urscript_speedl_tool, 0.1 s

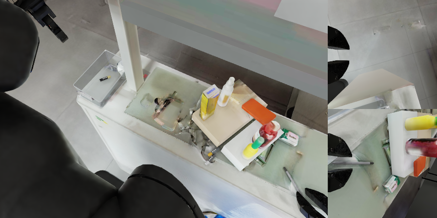R 404 684 103, -17 61 78, 93 -15 33, 22. L -373 580 635, 10 97 21, 71 8 -70, 20. Camera 706, 0 87 50, 100 0 0

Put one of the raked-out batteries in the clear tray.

speedl(in_tool([0.082, -0.076, -0.101, -0.13, 0.33, -0.18]), a=5) # right
rq_move(201) # right
speedl(in_tool([0.000, 0.000, 0.000, 0.00, 0.00, 0.00]), a=5) # left
rq_move(208) # left
